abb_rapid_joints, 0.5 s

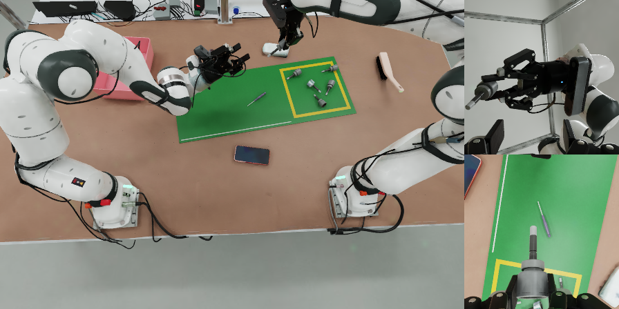R joints 36 2 -3 -105 4 106 -77, 463 -199 358, -5 4 -100, 94 34 -3, 33. L joints -23 29 -19 -125 -140 84 78, 424 -46 366, 14 -83 54, -9 53 84, 64. Camera -174 26 1018, 31 -2 -95, -4 -100 1
T_ROB_R: MoveAbsJ [36.5,1.8,-3.4,-105.0,3.5,105.6,-77.2], vmax, fine, tool0;
T_ROB_R: g_MoveTo 33.1;
T_ROB_L: MoveAbsJ [-23.5,29.3,-18.5,-125.1,-139.6,84.1,78.2], vmax, fine, tool0;
T_ROB_L: g_MoveTo 64.5;

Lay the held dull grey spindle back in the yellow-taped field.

T_ROB_R: MoveAbsJ [33.3,-0.9,-6.5,-115.6,9.5,112.0,-95.8], vmax, fine, tool0;
T_ROB_R: g_MoveTo 0.0;
T_ROB_L: g_MoveTo 64.4;
